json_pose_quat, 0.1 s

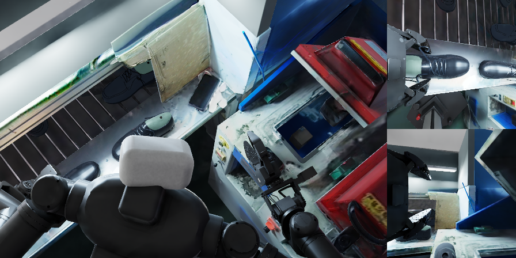R 351 -190 369, 74 67 3, 4 0 -100, 92. L 79 412 38, 34 -19 -92, -56 -83 -4, 82. Camera -113 -152 1530, 35 10 -93, 26 -96 0
{"right": {"position": [0.351, -0.190, 0.369], "rotation": [0.652, -0.639, 0.277, -0.300], "gripper": 0.092}, "left": {"position": [0.079, 0.412, 0.038], "rotation": [0.041, 0.936, -0.292, 0.192], "gripper": 0.082}}

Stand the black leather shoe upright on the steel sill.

{"right": {"rotation": [0.651, -0.639, 0.277, -0.300]}, "left": {"position": [0.078, 0.414, 0.035], "rotation": [0.037, 0.936, -0.293, 0.192], "gripper": 0.041}}
